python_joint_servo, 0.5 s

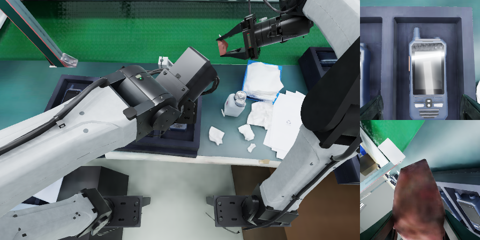R joints -8 119 106 -72 -57 38, 431 -131 189, 18 83 -54, -59 -34 -73, 42. L joints -47 81 64 -49 -18 -38, 260 10 144, 49 -7 -87, -9 -100 2, 72. Camera 47 -3 546, 40 -1 -92, 0 -100 1
right.servo_j([-0.144, 2.070, 1.855, -1.254, -1.002, 0.657])
right.gripper.move(0.042)
left.servo_j([-0.820, 1.414, 1.110, -0.855, -0.311, -0.662])
left.gripper.move(0.072)

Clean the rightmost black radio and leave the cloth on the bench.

right.servo_j([-0.216, 2.123, 1.899, -1.244, -1.117, 0.935])
right.gripper.move(0.000)
left.servo_j([-0.839, 1.433, 1.115, -0.860, -0.344, -0.662])
